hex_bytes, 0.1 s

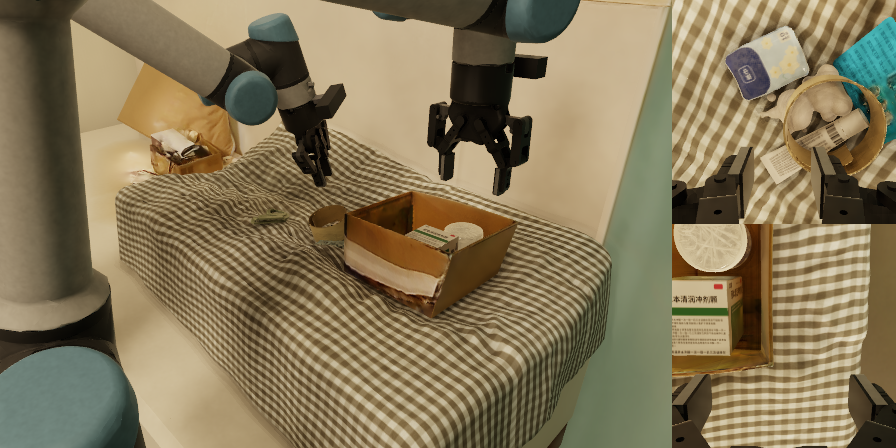R 185 298 664, 2 100 -7, 69 -7 -72, 74. L -27 422 971, 28 95 9, -29 17 -94, 32. Camera 699, 0 48 88, 100 0 0

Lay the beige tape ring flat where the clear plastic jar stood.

8008008008008008002048067F98A77E17F78089EE
